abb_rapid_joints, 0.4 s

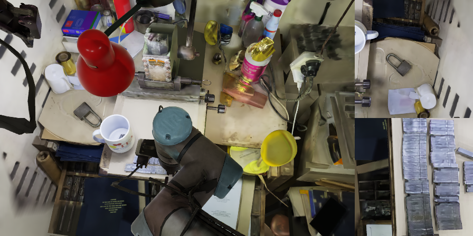R joints -35 -104 -120 -45 90 148, 384 43 134, 0 0 -100, 100 -3 0, 24. L joints -71 -74 -93 -82 99 12, 461 338 549, 29 26 -92, -19 96 21, 60. Camera 171 5 877, 46 6 -88, 13 -99 0
T_ROB_R: MoveAbsJ [-34.7,-104.4,-120.4,-44.7,90.1,147.9], vmax, fine, tool0;
T_ROB_R: g_MoveTo 23.7;
T_ROB_L: MoveAbsJ [-71.4,-74.5,-93.1,-81.8,98.9,12.0], vmax, fine, tool0;
T_ROB_L: g_MoveTo 60.4;

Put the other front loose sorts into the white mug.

T_ROB_R: MoveAbsJ [-33.9,-102.9,-116.1,-51.6,87.8,144.4], vmax, fine, tool0;
T_ROB_R: g_MoveTo 0.0;
